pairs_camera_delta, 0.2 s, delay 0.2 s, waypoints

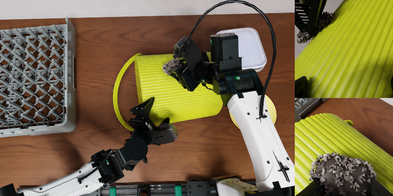R 88 -90 689, -59 -20 78, 66 -68 32, 44. L 37 42 698, 51 -71 49, 51 71 48, 90. Camera 885, 0 -32 -95

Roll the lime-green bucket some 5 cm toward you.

R: position x=+67 y=-2 z=+12 rotation rx=+0.0 ry=+2.8 rz=+4.3 grip=-7 | L: position x=+2 y=+0 z=+1 rotation rx=-0.3 ry=-0.4 rz=+0.3 grip=+1
